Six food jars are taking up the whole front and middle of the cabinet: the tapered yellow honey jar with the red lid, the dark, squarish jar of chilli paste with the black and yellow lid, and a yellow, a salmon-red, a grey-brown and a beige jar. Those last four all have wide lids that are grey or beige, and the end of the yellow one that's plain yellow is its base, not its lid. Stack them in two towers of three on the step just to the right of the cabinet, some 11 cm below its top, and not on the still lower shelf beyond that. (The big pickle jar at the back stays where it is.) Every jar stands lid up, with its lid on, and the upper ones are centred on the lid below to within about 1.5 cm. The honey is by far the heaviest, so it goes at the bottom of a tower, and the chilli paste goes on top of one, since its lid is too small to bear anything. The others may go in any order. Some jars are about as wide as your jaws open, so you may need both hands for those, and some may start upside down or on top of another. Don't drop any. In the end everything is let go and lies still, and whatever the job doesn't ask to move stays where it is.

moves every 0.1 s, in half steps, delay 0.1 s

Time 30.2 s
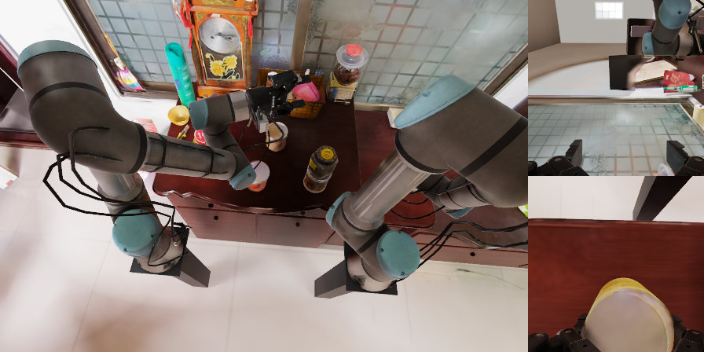C562 R632748368500600500400500508080 L535642392595500530500600500087

R500496500
R498494500
R498494500
R500496500
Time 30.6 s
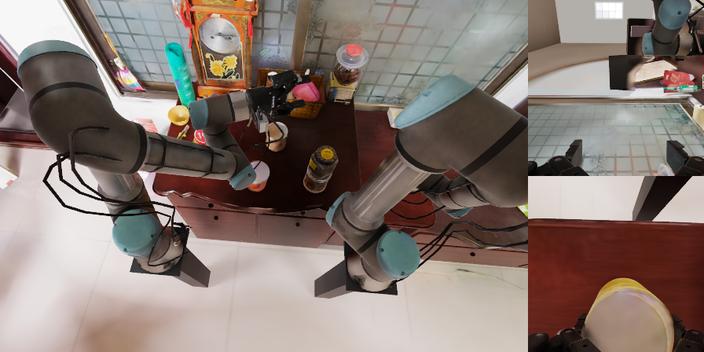C562 R632748368499600500400499508080 L535642392595500530500600500087

R500496502
hold
hold
R500498500502500500514
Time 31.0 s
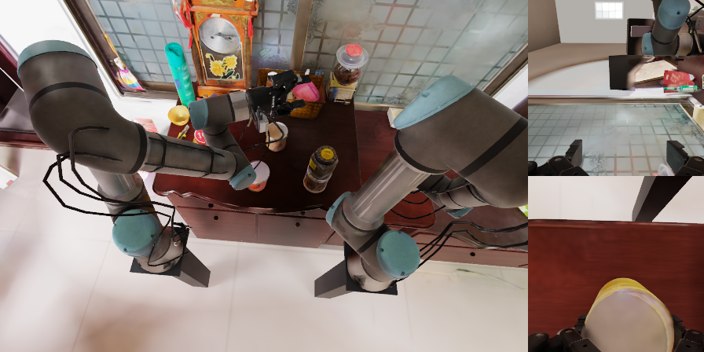C562 R632748368499600500400499508080 L535642392595500530500600500087

R500498500500500500507
R500498500500500500507
R500498500500500500507
R498476498500500500507
